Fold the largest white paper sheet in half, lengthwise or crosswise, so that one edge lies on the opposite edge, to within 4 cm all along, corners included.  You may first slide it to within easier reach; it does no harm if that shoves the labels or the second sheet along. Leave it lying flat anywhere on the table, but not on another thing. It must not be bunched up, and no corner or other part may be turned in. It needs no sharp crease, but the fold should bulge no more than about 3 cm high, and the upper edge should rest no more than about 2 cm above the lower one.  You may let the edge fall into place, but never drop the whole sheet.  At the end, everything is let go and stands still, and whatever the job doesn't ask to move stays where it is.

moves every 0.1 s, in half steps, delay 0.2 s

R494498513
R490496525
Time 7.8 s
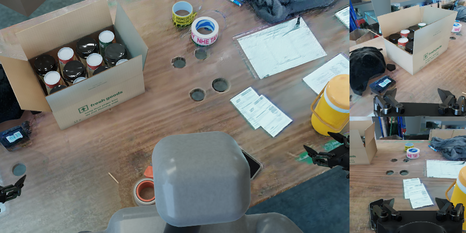C562 R603803395459555573587499549090e616774251 L381805369521559578596501473089e398774230

R472492560500498500490e549466545
R461490587500498500490e569454572
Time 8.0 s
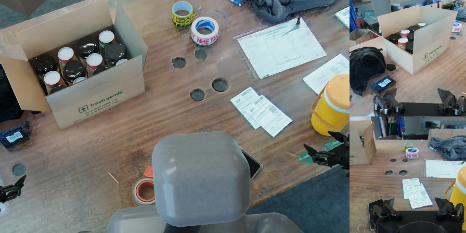C562 R603803396460555573587499549090e617774253 L381805369521559578596501473089e398774230

R451500609496496497482
R448504625496498497487
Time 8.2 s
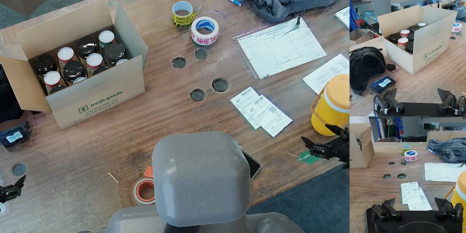C562 R601801403460554574588499548085e622771257 L381805369521559578596501473089e398774230

R445508635496498499482e576462649
R445512635496496499488e563450657
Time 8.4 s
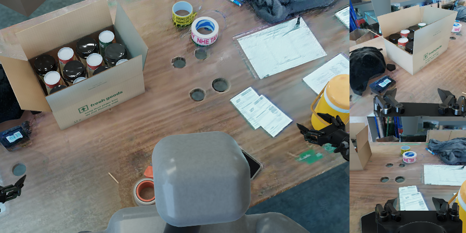C562 R598802414461555574588499547075e630768268 L381805369521559578596501473089e398774230

R451528634494496497483
R453532634494498497488
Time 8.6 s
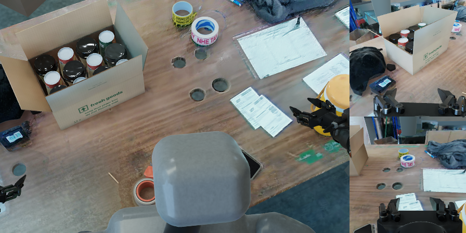C562 R594802428462556574589500546065e636765282 L381805369521559578596501473089e398774230

R455540632492500497482
R457542633493500495488
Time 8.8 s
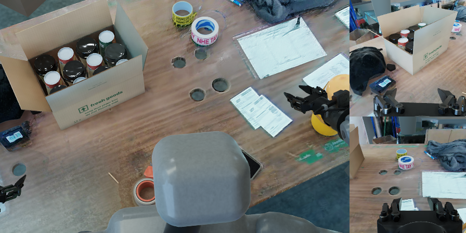C562 R590805441462557573589500546055e641762297 L381805369521559578596501473089e398774230

R460552631491500494483
R462558629491502494488
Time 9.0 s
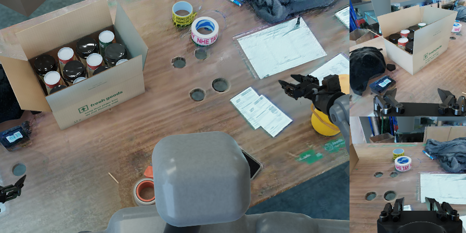C562 R587808454464559572589500545045e642759313 L381805369521559578596501473089e398774230

R465566626489504494492
R466574620489504494500
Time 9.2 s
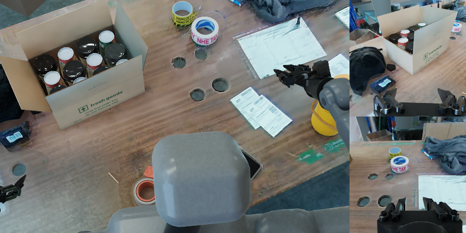C562 R584813467465562571590500544035e640757328 L381805369521559578596501473089e398774230

R468584616489504494500
R469592610487504494500
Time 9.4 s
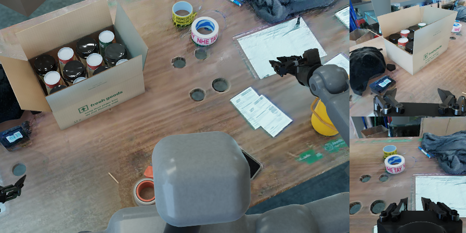C562 R582819479468565569591500542031e636756342 L381805369521559578596501473089e398774230

R473592591487504494500
R473588575488504496500
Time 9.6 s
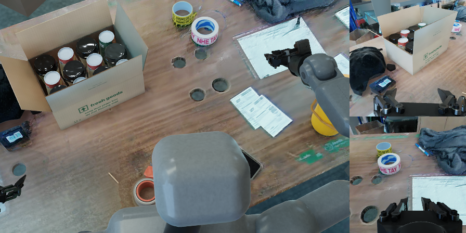C562 R580827491471568567592500540030e630756355 L381805369521559578596501473089e398774230

R480568545492502497500
R486546524e463496540
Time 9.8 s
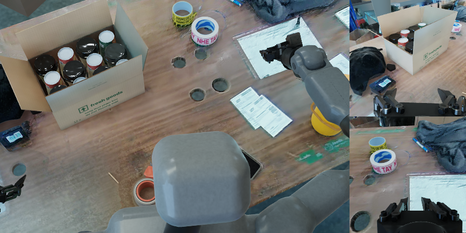C562 R578835499473571565592500539030e623757365 L381805369521559578596501473089e398774230

R492520509e483490519
R502506502
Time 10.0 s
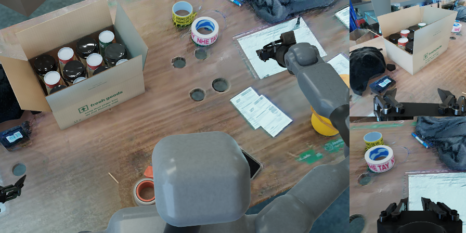C562 R577841503474573564592500538030e619758371 L381805369521559578596501473089e398774230

R500496502
R498500502
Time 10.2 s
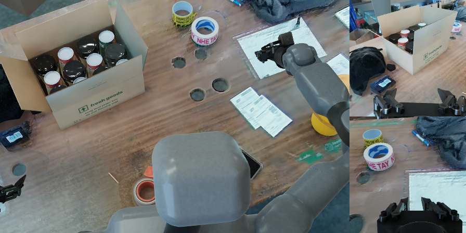C562 R576843504474573563592500538030e617757372 L381805369521559578596501473089e398774230

hold
R495508507
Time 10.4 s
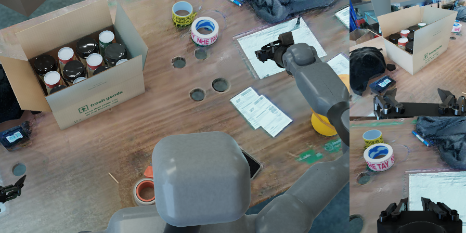C562 R576843504474573563592500538030e617757372 L381805369521559578596501473089e398774230

R492516513
R485534520
R480548525
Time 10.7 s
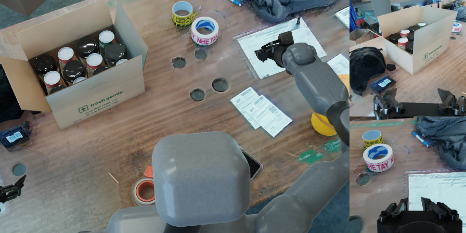C562 R576844505474573563592500538030e616758373 L381805369521559578596501473089e398774230

R478556525e453516539
R478558523496500499500e451518538
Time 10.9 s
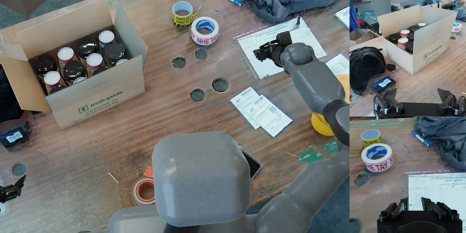C562 R575847507474573564593499538030e614759376 L381805369521559578596501473089e398774230

R485560518
R485560516
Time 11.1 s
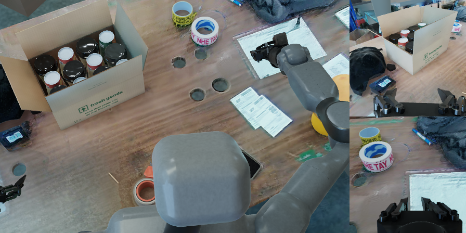C562 R573852510474573563593500538030e610761379 L381805369521559578596501473089e398774230

R491552507
R494538501
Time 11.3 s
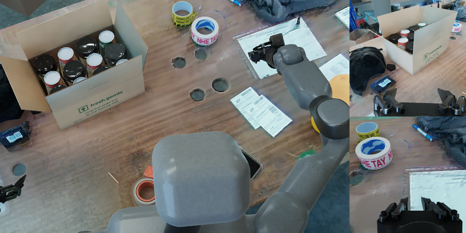C562 R572857512474573563593500538030e606763382 L381805369521559578596501473089e398774230

R496524501
R498518500
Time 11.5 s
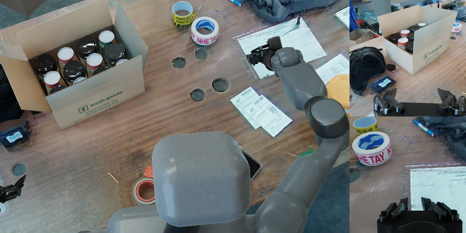C562 R571862513475574563593500538030e603766383 L381805369521559578596501473089e398774230

R496512499
R496510497
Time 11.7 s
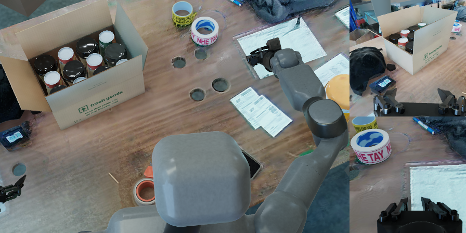C562 R571863513475574563593500538030e602767384 L381805369521559578596501473089e398774230

R496510497500500500470
R497510495500500500470
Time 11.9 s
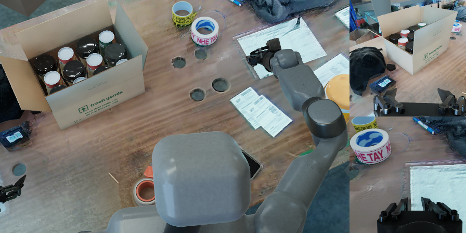C562 R571864513475573563593500538030e602767384 L381805369521559578596501473089e398774230

R495510493498498500480
R499508496498498500492
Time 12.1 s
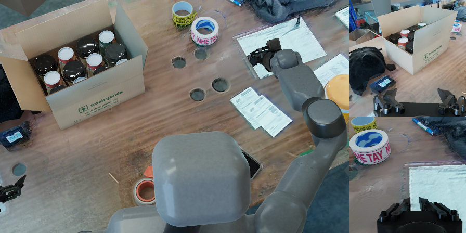C562 R571864513475573563593499538014e602767384 L381805369521559578596501473089e398774230

R499506496498500500492
R499506496498500500492
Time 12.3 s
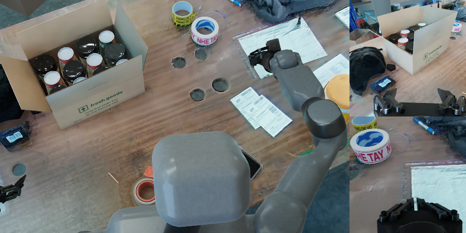C562 R571864513474573563592500538008e602768384 L381805369521559578596501473089e398774230

R499506496
R499506496
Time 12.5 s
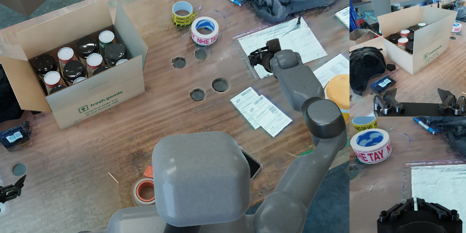C562 R571864513474573563592500538008e602768384 L381805369521559578596501473089e398774230

R499506496
R499506496
R499506496
R501506496
R501506496
R500506498
R500506498
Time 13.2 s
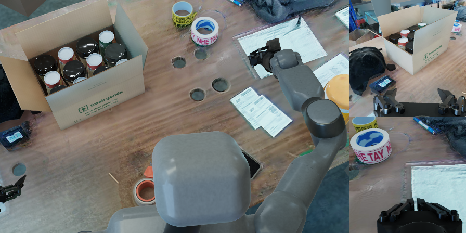C562 R571864513474573563592500538008e602768384 L381805369521559578596501473089e398774230

R501504496
R499504496
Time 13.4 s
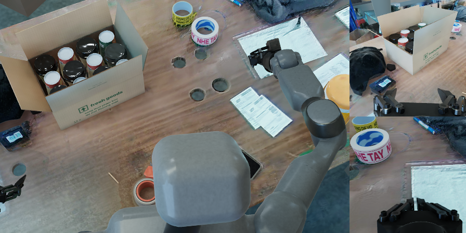C562 R571864513474573563592500538008e602768384 L381805369521559578596501473089e398774230

R498504498
R500504498
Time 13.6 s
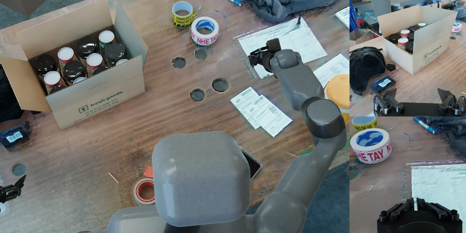C562 R571864513474573563592500538008e602768384 L381805369521559578596501473089e398774230

R501504496
R501504496
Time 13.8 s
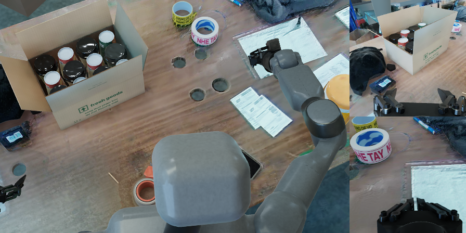C562 R571864513474573563592500538008e602768384 L381805369521559578596501473089e398774230

R498504498
R491496494
R485486491
R462466483
R446448481
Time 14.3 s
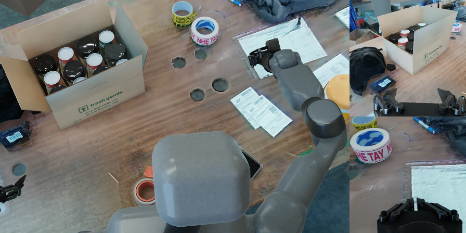C562 R570864513475574563592499538008e602767384 L381805369521559578596501473089e398774230

R428424480
R424414479
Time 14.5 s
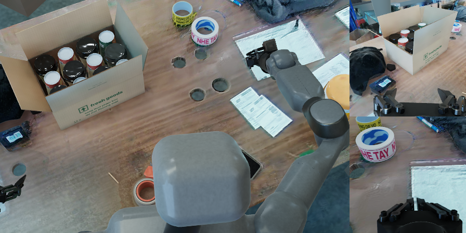C562 R567862510475575561592499538008e604765383 L381805369521559578596501473089e398774230

R418412478
R418412478
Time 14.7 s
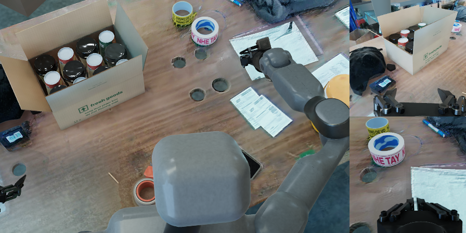C562 R560856507475575561593499538008e606762382 L381805369521559578596501473089e398774230

R419412476e504452499
R419412476e498448500
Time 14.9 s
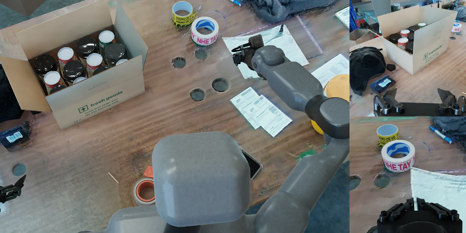C562 R552849504475575561593500538008e607758381 L381805369521559578596501473089e398774230

R421412477
R417414474
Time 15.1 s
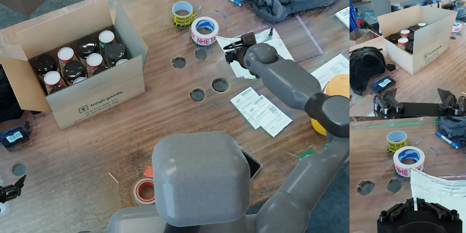C562 R545842501475575562593500538008e608755381 L381805369521559578596501473089e398774230

R423422477
R430428482e483454507
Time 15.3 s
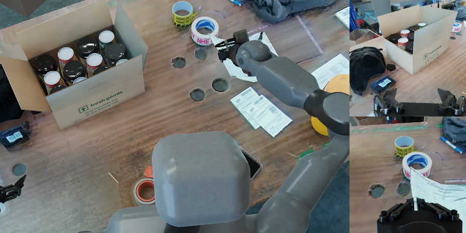C562 R537835498475575562593500538008e607751381 L381805369521559578596501473089e398774230

R451448490e483454507
R472462497
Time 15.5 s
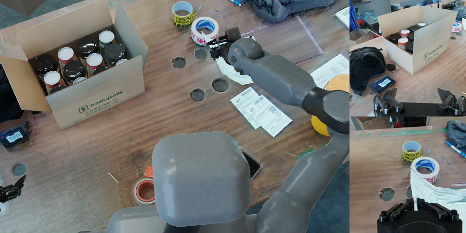C562 R530829495475575561593500538008e606748381 L381805369521559578596501473089e398774230

R491480503
R495488503
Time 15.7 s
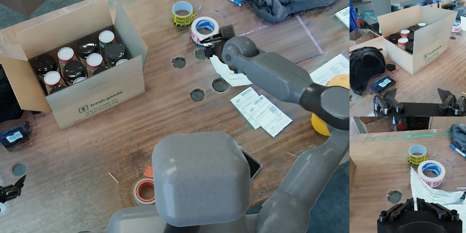C562 R526824494474574562592500538008e605744382 L381805369521559578596501473089e398774230

R499492504
R499492504
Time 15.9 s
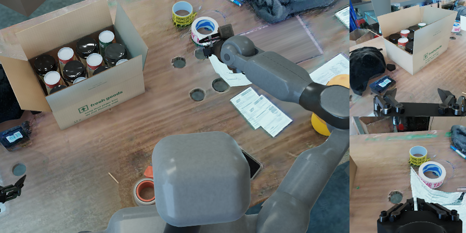C562 R525824494474574562592500539008e604743382 L381805369521559578596501473089e398774230

R501492504
R501492504
R499494504
R499494504
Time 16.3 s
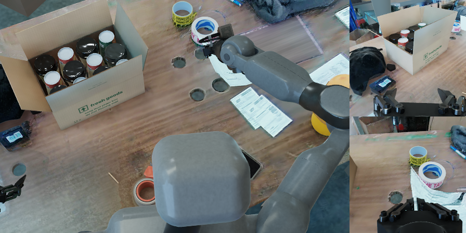C562 R525823494474574562592500539008e604743382 L381805369521559578596501473089e398774230

R501494504
R501494504
R501494504
R501494504
R501494504
R502496502
hold
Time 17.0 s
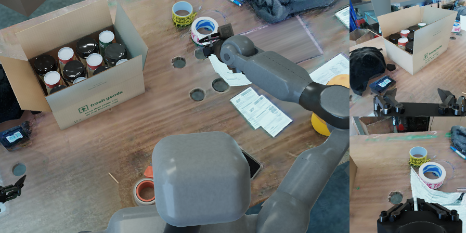C562 R525823494474574562592500539008e604743382 L381805369521559578596501473089e398774230

hold
hold
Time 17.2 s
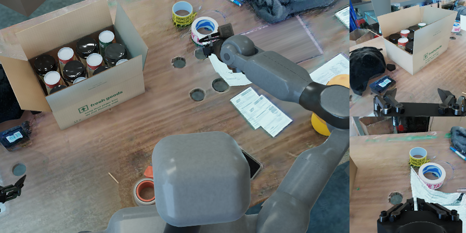C562 R525823494474574562592500538008e604743382 L381805369521559578596501473089e398774230

R510496504499500506492
R517494507496500510492
R545492520490502521492
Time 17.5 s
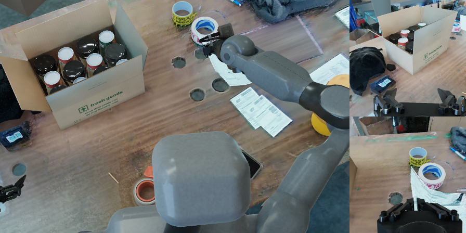C562 R525823494473574562592501539008e604743382 L381805369521559578596501473089e398774230

R560490526487502530492e524494480
R591500540486504534492e523500482
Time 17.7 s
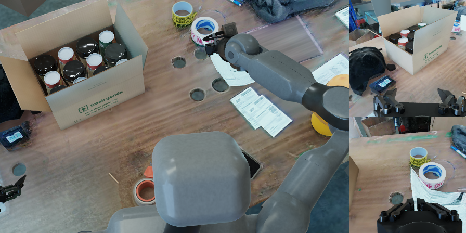C562 R526822494469574560592506539008e606743381 L381805369521559578596501473089e398774230

R601512541486504534492
R604530542489506527492
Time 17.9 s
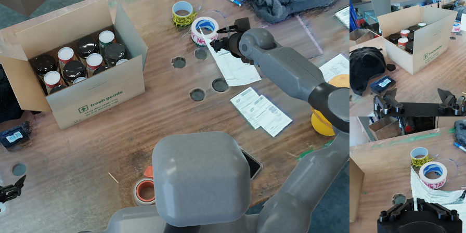C562 R531821497460572556590520539008e608743379 L381805369521559578596501473089e398774230

R601548537491506519492
R584564528492502511492e476524522
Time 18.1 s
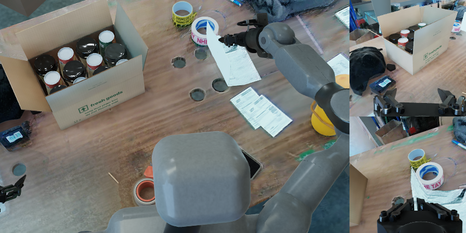C562 R540821501451569553587532538008e609745379 L381805369521559578596501473089e398774230

R575570527e465524529
R555572521
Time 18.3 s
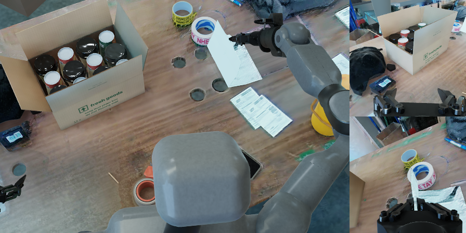C562 R549825504447567552585539536009e608748380 L381805369521559578596501473089e398774230

R542570517
R525556508
